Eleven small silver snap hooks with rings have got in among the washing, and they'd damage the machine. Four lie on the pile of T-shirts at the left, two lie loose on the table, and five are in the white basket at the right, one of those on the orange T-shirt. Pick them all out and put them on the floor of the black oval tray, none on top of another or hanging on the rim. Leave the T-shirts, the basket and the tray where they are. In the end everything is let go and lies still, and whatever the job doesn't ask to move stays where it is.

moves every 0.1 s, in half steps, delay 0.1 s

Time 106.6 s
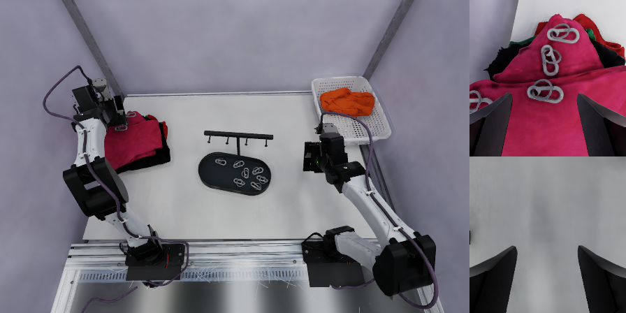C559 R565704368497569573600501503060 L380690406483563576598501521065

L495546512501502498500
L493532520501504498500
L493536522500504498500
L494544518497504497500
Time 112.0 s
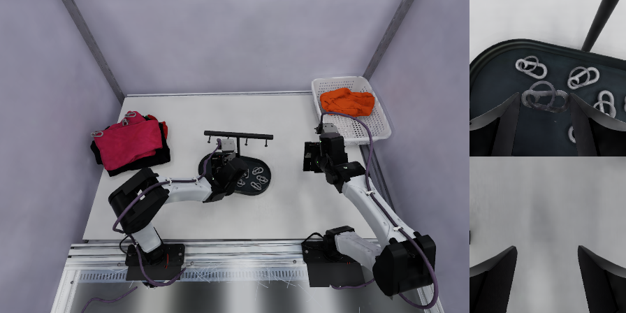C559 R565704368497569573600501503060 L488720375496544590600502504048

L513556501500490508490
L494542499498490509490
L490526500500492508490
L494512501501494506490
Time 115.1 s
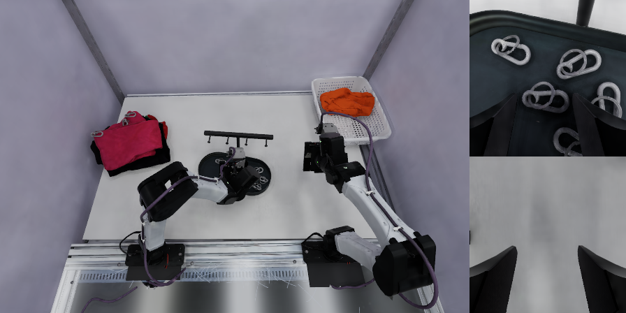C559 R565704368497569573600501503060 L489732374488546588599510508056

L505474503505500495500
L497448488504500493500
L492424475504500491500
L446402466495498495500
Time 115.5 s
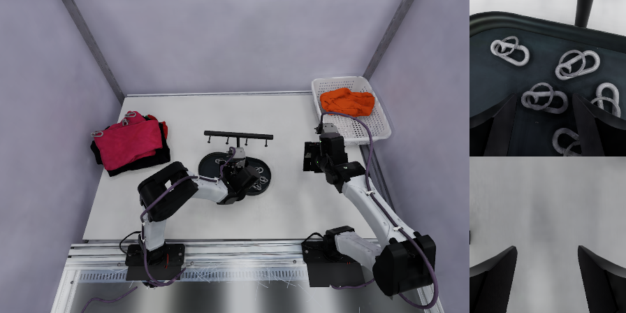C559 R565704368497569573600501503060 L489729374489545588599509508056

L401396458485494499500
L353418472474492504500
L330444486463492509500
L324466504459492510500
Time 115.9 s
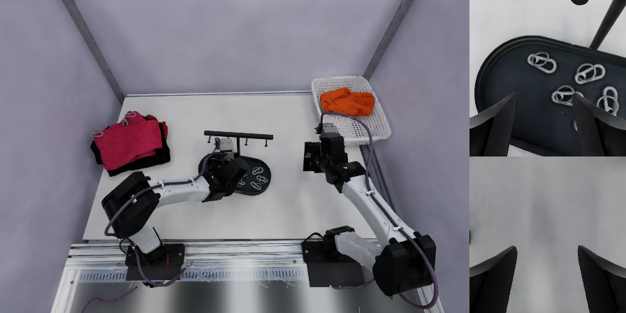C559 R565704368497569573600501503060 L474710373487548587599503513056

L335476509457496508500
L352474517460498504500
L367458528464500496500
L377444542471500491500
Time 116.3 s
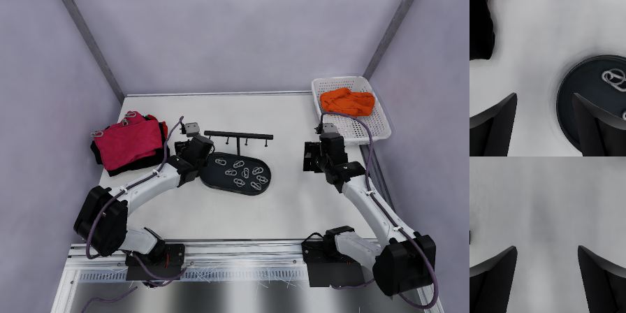C559 R565704368497569573600501503060 L447705378477561576597509523056

L380438550474500488500
L383444553474500486500
L387456558472500486500
L388470562472500486500
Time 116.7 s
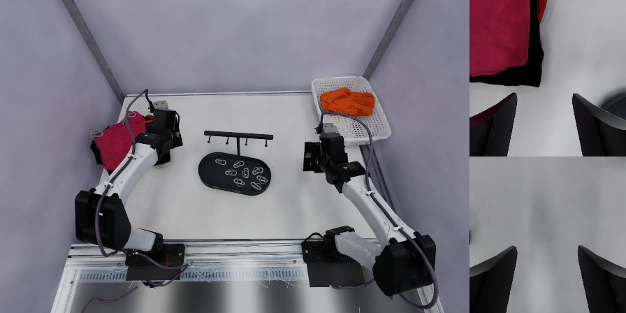C559 R565704368497569573600501503060 L424693390473568568595505532056

L388474562474500486500
L387478567480500484500
L383480570484498485500
L382490574488498486500
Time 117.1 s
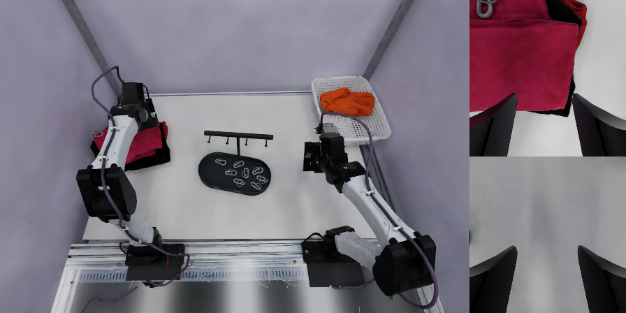C559 R565704368497569573600501503060 L403689404472575560592503538056

L383500576491498488500
L398512570493500489500
L412520562496500491500
L440526548496502491500
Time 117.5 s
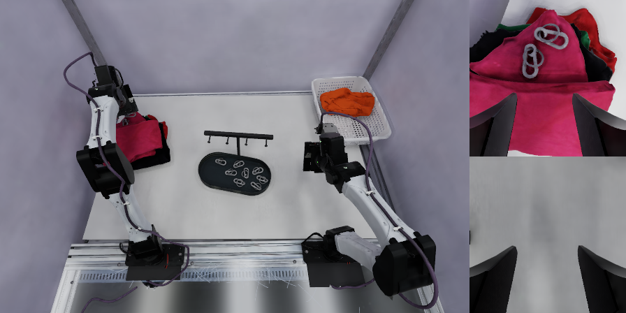C559 R565704368497569573600501503060 L382691417470577557590502544056

L458526539498502490500
L479524524498504492500
L491520513496504493500
L499510502499504494500
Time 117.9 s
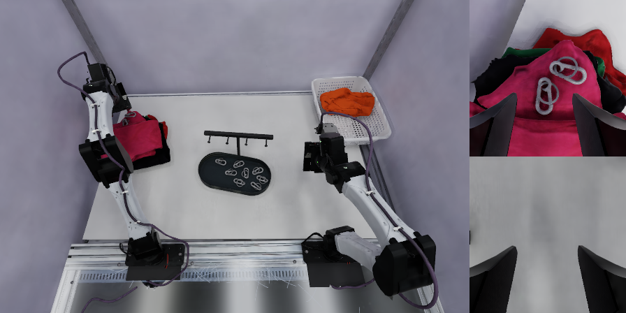C559 R565704368497569573600501503060 L376697423471579555590502544056

L502496501501504494500
L502492500503504495500
L502490500503504495500
L502490500503504495500
L502490500503504495500
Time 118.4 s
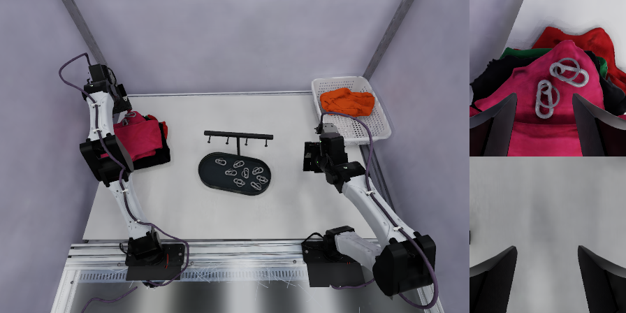C559 R565704368497569573600501503060 L376697423472579554590502544056

L501490498
L501490498
L502490500
L502490500
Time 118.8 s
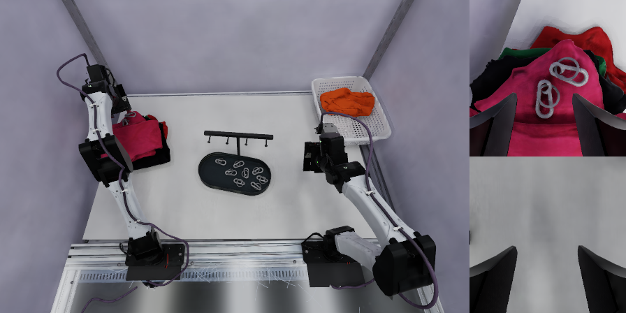C559 R565704368497569573600501503060 L376697423474580555590500543056

L502490500
L502494500
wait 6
L500508498498498499500
L501520496494498499500
L502536493491498498500
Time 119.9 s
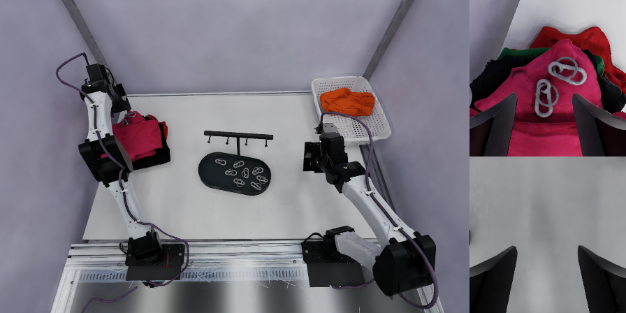C559 R565704368497569573600501503060 L376697423475580555591499542056

L502552493489498497500
L502560491486498495500
L501564494486498495500
L501558496489498497500
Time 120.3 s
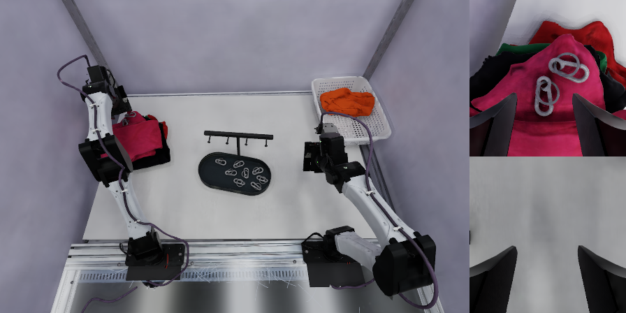C559 R565704368497569573600501503060 L376699422476581554591499542056

L501560496489498497500
L501558498489498497500
L499548502493498498500
L497540505493498498500
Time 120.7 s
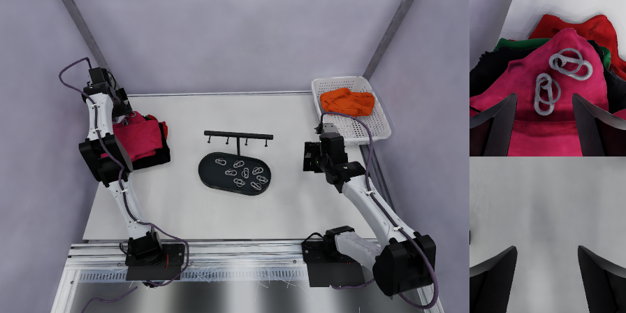C559 R565704368497569573600501503060 L377701421476582551591500542056

L497540505493498498500
L497540505493498498500
L497538505
L497530503
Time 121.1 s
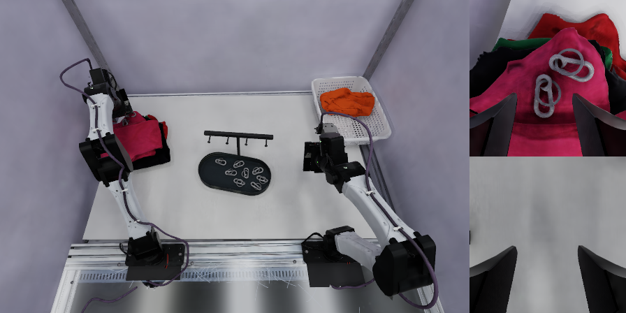C559 R565704368497569573600501503060 L377704421477584550591500542056

L499516502
hold
L499496502
L499498502
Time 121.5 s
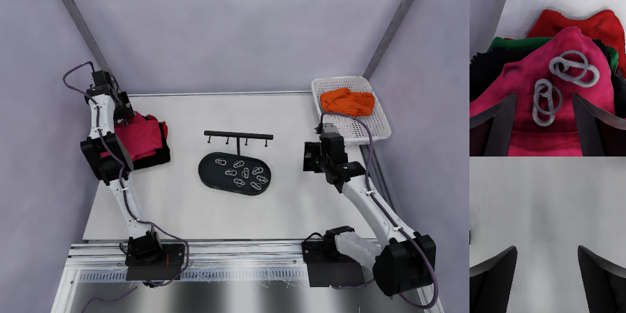C559 R565704368497569573600501503060 L377707421477584548591500542056

hold
L499498502502498501460
L498498500502498501460
L500498500500500502460
L501500498500500500474
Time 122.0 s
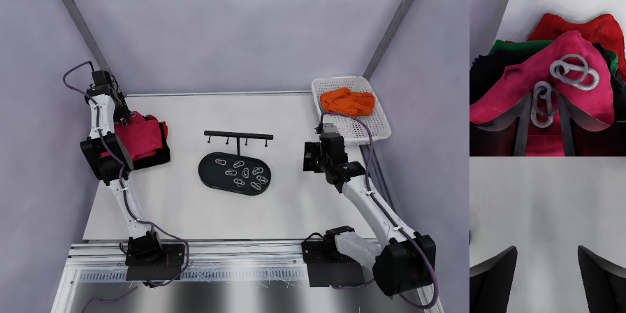C559 R565704368497569573600501503060 L376706422476583550590500543019

L503500495498500499482
L503500495498500499482
L503500495500500498482
L500486500504500501490
L499470506509500504490
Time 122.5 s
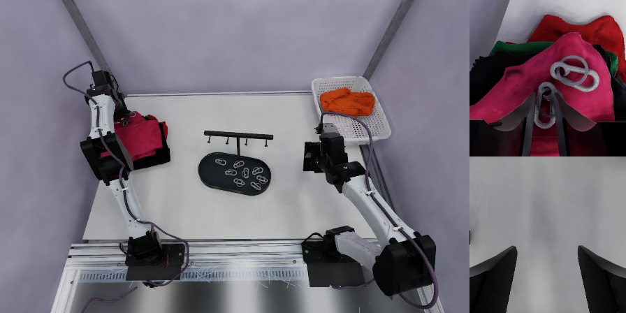C559 R565704368497569573600501503060 L376707422476583550590500543019

L498436509518500506490
L498402509525500508490
L514356497532502513490
L528316489539504515490
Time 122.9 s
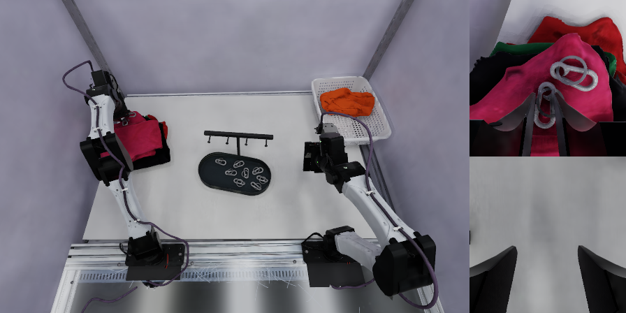C559 R565704368497569573600501503060 L376702422475581552590500543018

L574338466532508513490
L615376449523514511490
L647442435512518507490
L655482436505522505490
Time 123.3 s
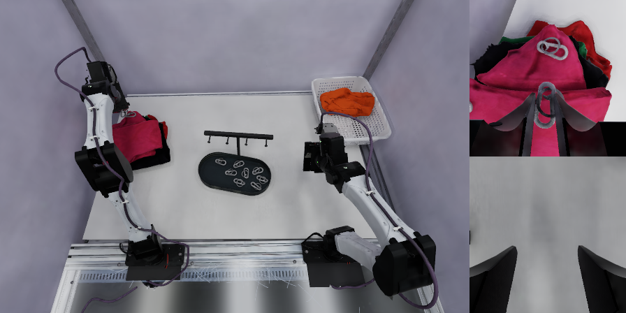C559 R565704368497569573600501503060 L390683414475574562593500538018

L646502440505520505490
L636506442510518506490
L632504441516518506490
L634502443522518507490
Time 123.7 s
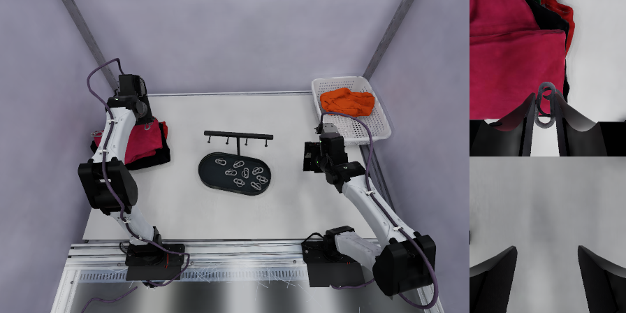C559 R565704368497569573600501503060 L415689401482576562597503525018

L635504445526518504490
L636508448530516503490
L635516453529514499490
L635520455530512497490
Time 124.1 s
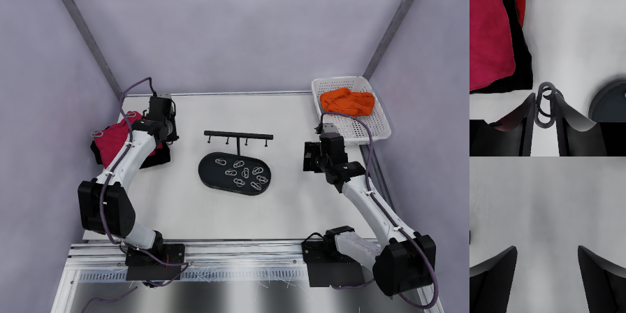C559 R565704368497569573600501503060 L438695388490572568599504511018

L636524459529512493490
L639526460531510490490
L639530464528508487490
L640532468527506485490
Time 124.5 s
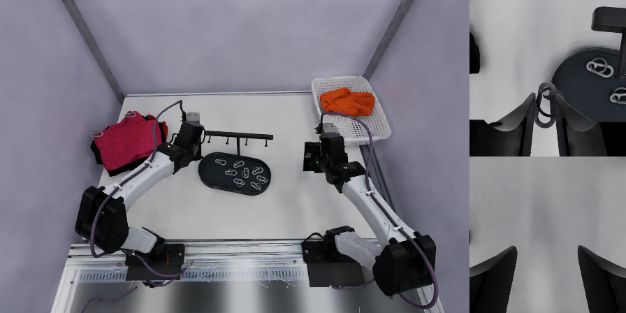C559 R565704368497569573600501503060 L461704377499567574600503498018

L637544469523504484490
L633564470516504488490
L604586471506504499490
L578594475499504504490
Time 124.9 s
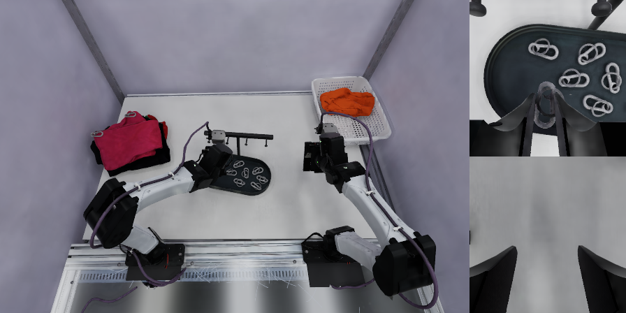C559 R565704368497569573600501503060 L482715369508564577599500489018

L536582485498498509490
L509570494497496513490
L496548499498494511490
L493534504498496511490
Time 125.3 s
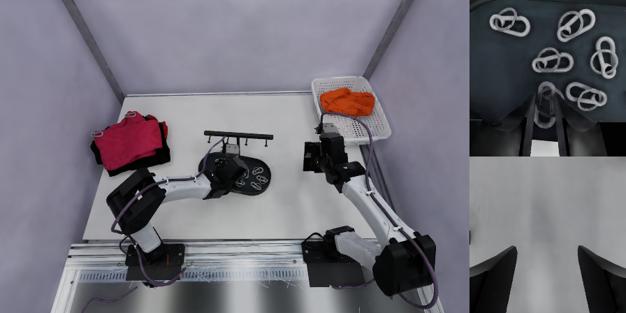C559 R565704368497569573600501503060 L486728366505568573599506488018

L497518503499496506490
L497510505501496506490
L499504504
L499502504
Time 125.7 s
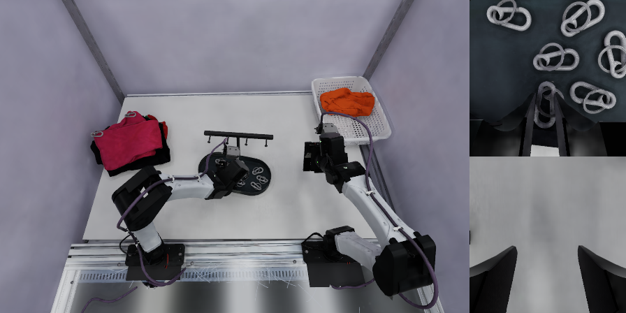C559 R565704368497569573600501503060 L485730366504569573599507489018

L499500504
L499500504
L501500504
L503498503
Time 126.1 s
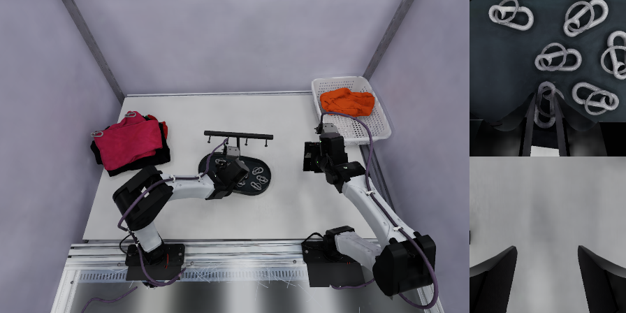C559 R565704368497569573600501503060 L485731366502568573599509489018

L503494505
L503492505
L503494505
hold
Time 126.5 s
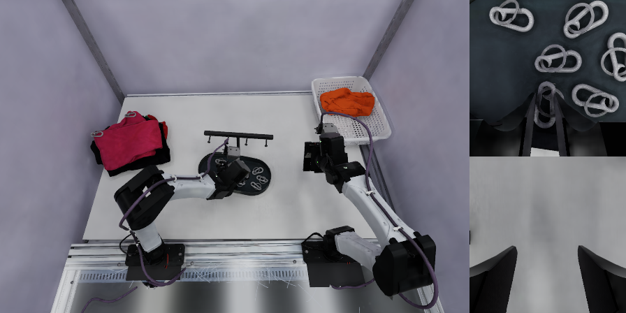C559 R565704368497569573600501503060 L485730366502568574599509490018

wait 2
L498512499499502502490
L495522495495502505490
L495522497495502505514
L497518497497500503508
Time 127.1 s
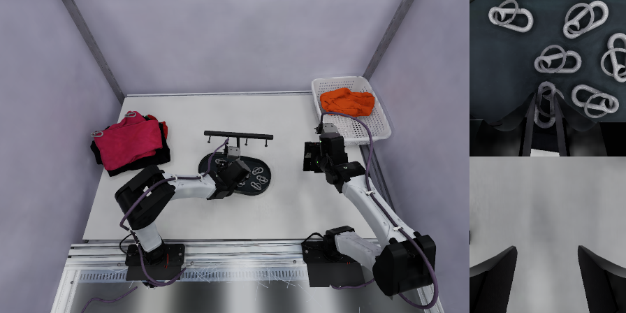C559 R565704368497569573600501503060 L485732366500568573599510490018

L498508499498500500507
hold
hold
hold
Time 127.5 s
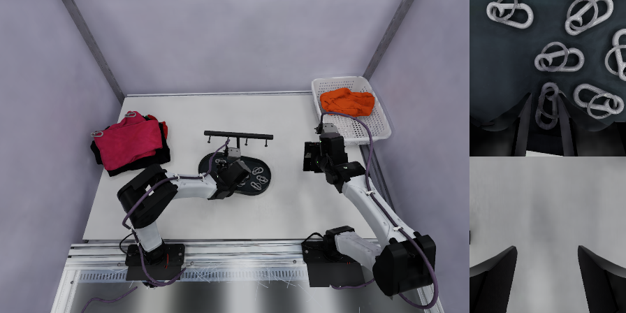C559 R565704368497569573600501503060 L485732366500569573599511490026

hold
L502488501503502495500
L505472503506502492500
L499444494506502490500
L492416485506504490500
L451392493501504494500
L412386501494506499500
L377402520485508506505
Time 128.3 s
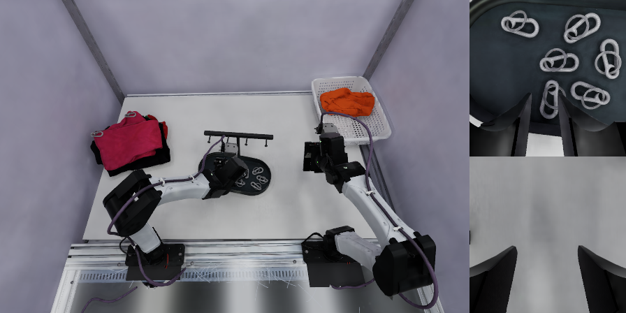C559 R565704368497569573600501503060 L481718366504566575599505490026

L359420536482510511505
L365436545482512511509
L376446549483516508505
L386446555486516503509
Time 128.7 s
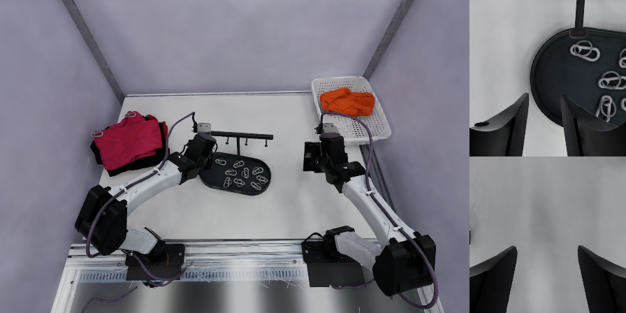C559 R565704368497569573600501503060 L457706376498569572600507496035

L391440561492516500506
L395436569497514497509
L397442575497514497505
L398456580497514497509
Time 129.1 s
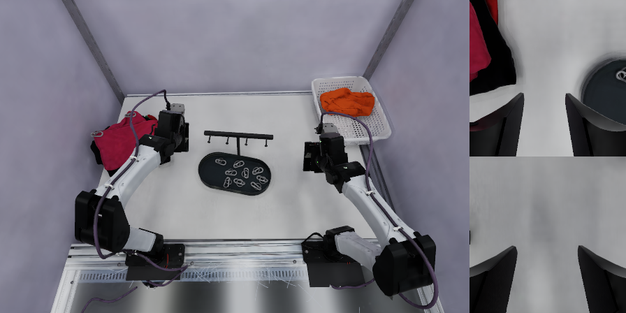C559 R565704368497569573600501503060 L436694389496569572600506500044

L399464582495514497506
L399468584497514495510
L400468586499514494506
L396476589501512494509
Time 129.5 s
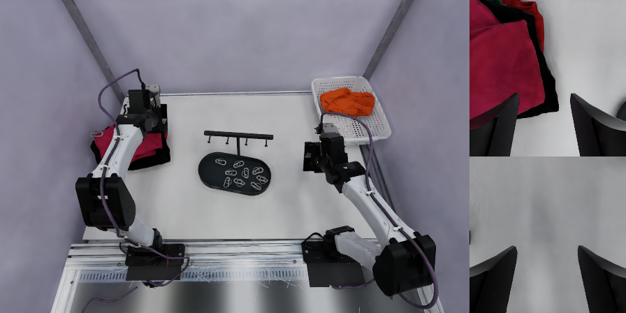C559 R565704368497569573600501503060 L416689404494570571600506503055

L394484590499512494505
L395498591499510494509
L395508593499510494506
L409520582499510494500
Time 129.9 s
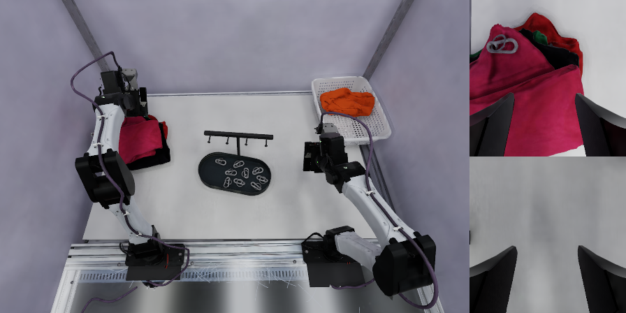C559 R565704368497569573600501503060 L395687420492569572600505506065

L423526574501510494500
L448530556501510494500
L466530545501510496500
L486528528499510494500
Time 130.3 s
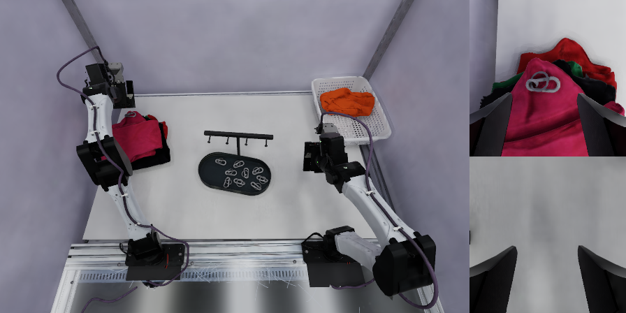C559 R565704368497569573600501503060 L381692430492570571600504508065

L498524517499512494500
L506514509501510494500
L507504504501510496500
L507496504503510497500
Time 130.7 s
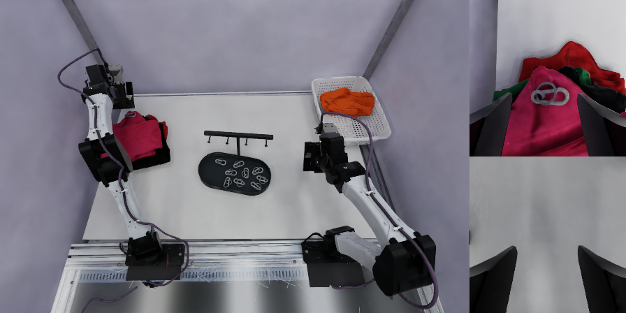C559 R565704368497569573600501503060 L380696432493571570600503507065

L507496504503510497500
L509496504503508495500
L509496504503508495500
L507496502503508497500
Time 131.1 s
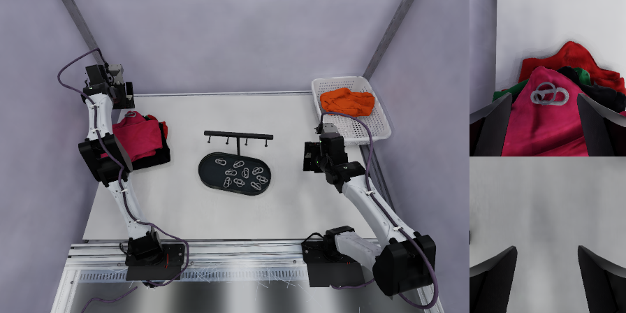C559 R565704368497569573600501503060 L380696432494571570600503505065

L505498503501506498500
hold
hold
hold
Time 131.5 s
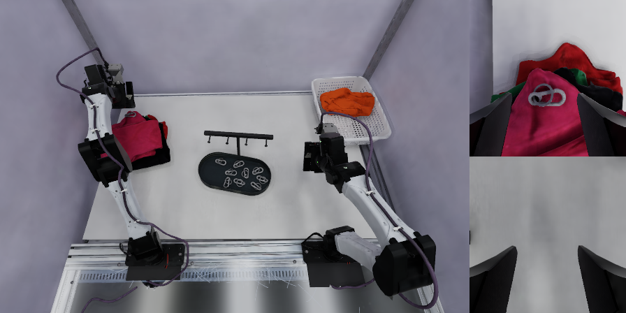C559 R565704368497569573600501503060 L381695433497570571600502503065

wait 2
L500514498498490499500
L499526496495480497500
L499542494493480496500
L496556493489484497500
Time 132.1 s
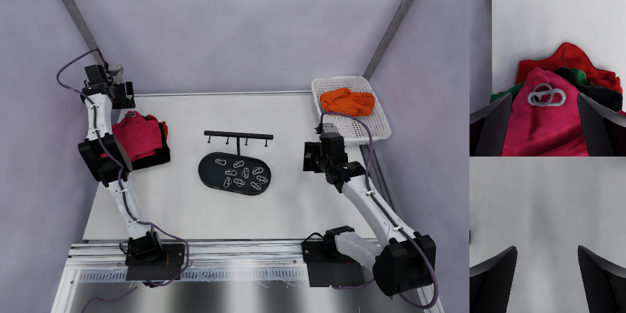C559 R565704368497569573600501503060 L380698432495572570600500506065

L499552494491488498500
L500546498494492499500
L500542498494492499500
L500532500496494499500
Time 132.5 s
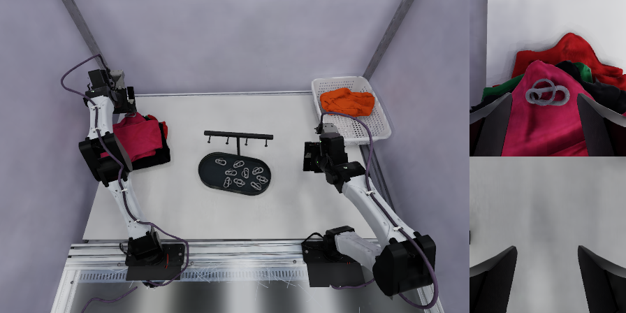C559 R565704368497569573600501503060 L380704430495575566600499508065

L499522502498494500500
L500516502
L500512502
L500512502500494500500
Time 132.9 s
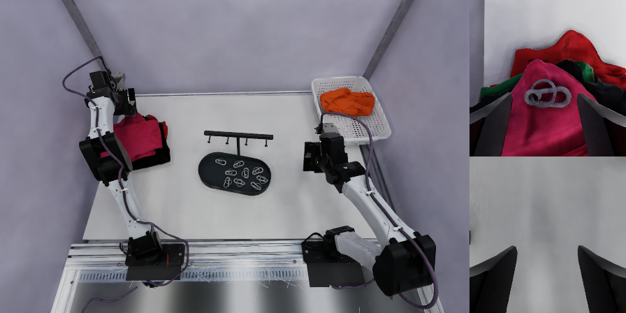C559 R565704368497569573600501503060 L380705431495575566600499508065

L500514502
L500514500
L502510500
hold
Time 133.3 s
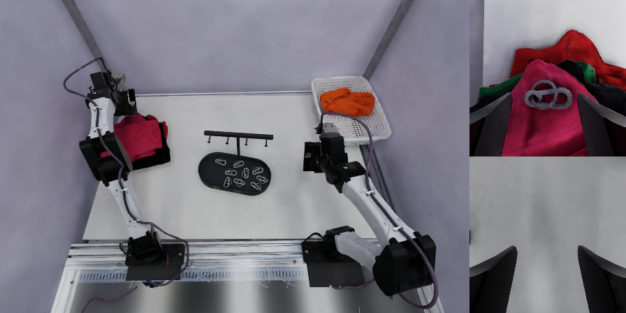C559 R565704368497569573600501503060 L380707430494576565599499510065

L503496503
L503492503
L504494501
L502496500
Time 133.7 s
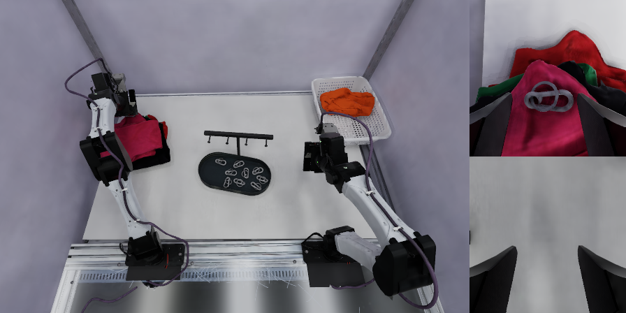C559 R565704368497569573600501503060 L380707431493575565599499511065

L502496500
L501496498
L500496498
L500496498
L500494500
L500494500
L500494500
L500494500
L500494500
L500494500
L500494500
L500494500
L500494500
L500494500500500500460
L500494500500500500460
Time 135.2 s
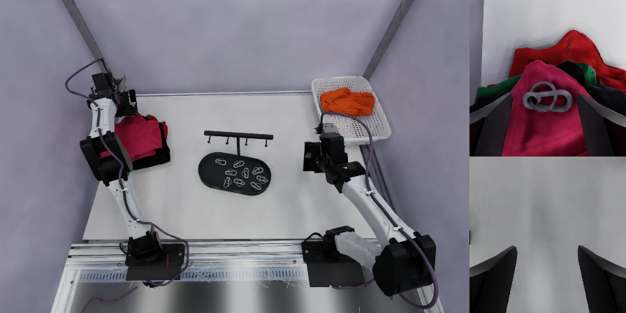C559 R565704368497569573600501503060 L380707431493576565599499511056

L500494500500500500460
L498496500500500500460
L500498500500500500460
L500500500500500500460
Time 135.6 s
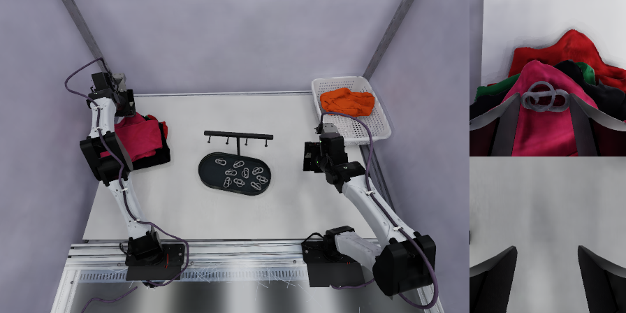C559 R565704368497569573600501503060 L380706431493576565599499511049

L497488505505500503490
L496474509511500503490
L495442512518500506490
L495410514525500510490
L503364505534498512490
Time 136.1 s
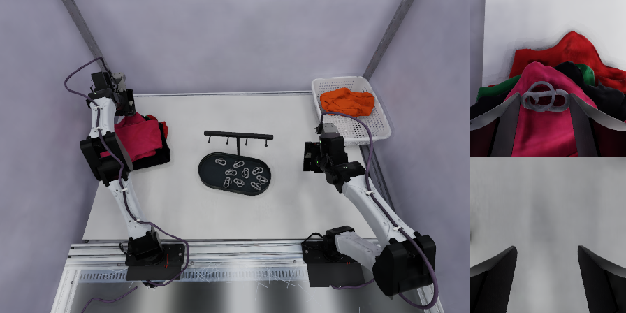C559 R565704368497569573600501503060 L380704431493574567599500511049

L510326500539498515490
L548342478536498514490
L585378461530500511490
L616440445520500507490
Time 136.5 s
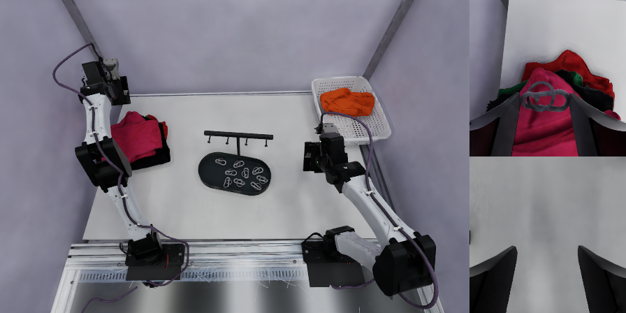C559 R565704368497569573600501503060 L385681428488562578599505511049

L628480442515502504490
L620506444517500504490
L610514444522496505490
L604516444528494506490
